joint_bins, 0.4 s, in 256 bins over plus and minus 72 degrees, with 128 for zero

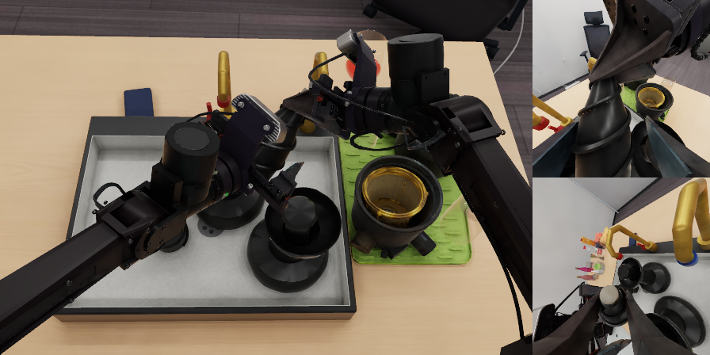R joints 18 99 101 -38 -37 38, 424 -58 308, 41 78 -48, 19 -59 -78, 33. L joints -40 89 73 -3 6 7, 382 -25 273, 65 -67 -36, -73 -68 -5, 86. Camera -5 8 853, 50 -3 -87, -1 -100 3

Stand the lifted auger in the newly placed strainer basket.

128 128 127 128 128 128 0 128 128 129 127 128 128 254
